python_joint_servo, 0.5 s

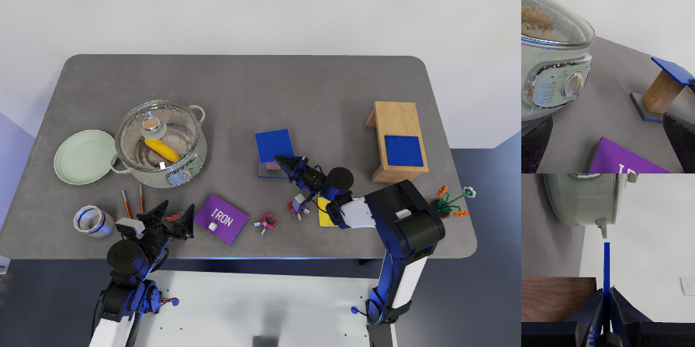R joints 24 114 37 78 -34 -91, 375 -25 123, 52 85 -1, 0 1 100, 5. L joints -10 0 2 -12 11 -23, 224 229 131, 92 -34 -21, -23 -87 43, 88. Camera -2 10 855, 41 1 -91, 4 -100 0
right.servo_j([0.424, 1.984, 0.646, 1.365, -0.601, -1.584])
right.gripper.move(0.005)
left.servo_j([-0.166, 0.000, 0.030, -0.208, 0.194, -0.404])
left.gripper.move(0.088)

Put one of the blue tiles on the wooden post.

right.servo_j([0.424, 2.035, 0.644, 1.423, -0.602, -1.581])
right.gripper.move(0.018)
